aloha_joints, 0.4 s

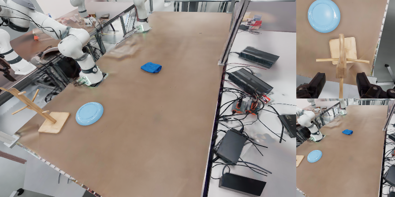R joints 3 -57 -61 -117 -47 83 -58, 470 21 367, 1 0 -100, 98 19 1, 55. Camera 588 880 734, -55 -35 -76, -41 91 -11
[0.053, -0.988, -1.057, -2.046, -0.828, 1.441, -1.005, 0.89]

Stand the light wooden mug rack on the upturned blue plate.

[0.049, -0.991, -1.086, -2.079, -0.840, 1.467, -1.003, 0.78]
